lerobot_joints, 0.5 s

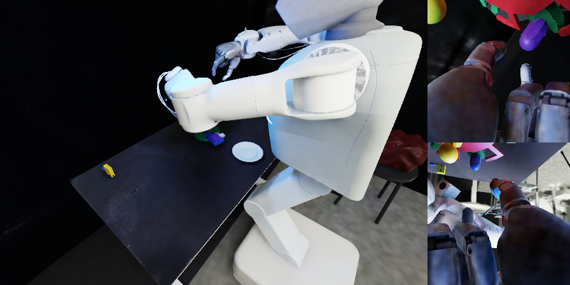R joints 105 -49 -15 93 -96 -11 32, 463 -28 313, 9 53 -84, -49 -71 -50, 40, tips -50 -69 202, -48 -120 202, -26 -75 100, -5 -78 93, 13 -85 83. L joints 83 -30 3 66 -68 6 -3, 603 2 227, 0 -70 -72, 100 0 1, 33, tips -45 75 197, -44 116 197, -25 77 99, -4 79 94, 15 84 84. Camera -80 660 622, 51 -60 -62, -77 -64 0
{"right_j1.pos": 105.1, "right_j2.pos": -48.6, "right_j3.pos": -15.1, "right_j4.pos": 93.1, "right_j5.pos": -96.1, "right_j6.pos": -10.8, "right_j7.pos": 31.7, "right_grip.pos": 42, "right_thumb_x.pos": -50.0, "right_thumb_y.pos": -69.4, "right_thumb_z.pos": 202.3, "right_index_x.pos": -47.5, "right_index_y.pos": -119.8, "right_index_z.pos": 202.4, "right_middle_x.pos": -25.6, "right_middle_y.pos": -75.4, "right_middle_z.pos": 100.2, "right_ring_x.pos": -4.6, "right_ring_y.pos": -77.8, "right_ring_z.pos": 93.4, "right_little_x.pos": 13.5, "right_little_y.pos": -84.6, "right_little_z.pos": 83.3, "left_j1.pos": 82.7, "left_j2.pos": -29.9, "left_j3.pos": 3.0, "left_j4.pos": 66.4, "left_j5.pos": -68.4, "left_j6.pos": 5.6, "left_j7.pos": -2.8, "left_grip.pos": 34, "left_thumb_x.pos": -44.9, "left_thumb_y.pos": 75.1, "left_thumb_z.pos": 196.7, "left_index_x.pos": -43.8, "left_index_y.pos": 115.8, "left_index_z.pos": 197.2, "left_middle_x.pos": -24.6, "left_middle_y.pos": 76.6, "left_middle_z.pos": 99.3, "left_ring_x.pos": -4.4, "left_ring_y.pos": 78.7, "left_ring_z.pos": 94.3, "left_little_x.pos": 14.9, "left_little_y.pos": 84.0, "left_little_z.pos": 84.1}

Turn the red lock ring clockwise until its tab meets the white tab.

{"right_j1.pos": 109.8, "right_j2.pos": -47.5, "right_j3.pos": -22.5, "right_j4.pos": 93.4, "right_j5.pos": -104.3, "right_j6.pos": -20.2, "right_j7.pos": 34.6, "right_grip.pos": 45, "right_thumb_x.pos": -50.0, "right_thumb_y.pos": -69.4, "right_thumb_z.pos": 202.3, "right_index_x.pos": -47.5, "right_index_y.pos": -119.7, "right_index_z.pos": 202.3, "right_middle_x.pos": -25.7, "right_middle_y.pos": -75.5, "right_middle_z.pos": 100.1, "right_ring_x.pos": -4.6, "right_ring_y.pos": -77.8, "right_ring_z.pos": 93.4, "right_little_x.pos": 13.4, "right_little_y.pos": -84.7, "right_little_z.pos": 83.3, "left_j1.pos": 82.7, "left_j2.pos": -29.9, "left_j3.pos": 3.0, "left_j4.pos": 66.4, "left_j5.pos": -68.4, "left_j6.pos": 5.6, "left_j7.pos": -2.8, "left_grip.pos": 36, "left_thumb_x.pos": -44.9, "left_thumb_y.pos": 75.2, "left_thumb_z.pos": 196.7, "left_index_x.pos": -43.6, "left_index_y.pos": 115.3, "left_index_z.pos": 197.0, "left_middle_x.pos": -24.6, "left_middle_y.pos": 76.6, "left_middle_z.pos": 99.3, "left_ring_x.pos": -4.4, "left_ring_y.pos": 78.7, "left_ring_z.pos": 94.3, "left_little_x.pos": 14.8, "left_little_y.pos": 84.1, "left_little_z.pos": 84.1}
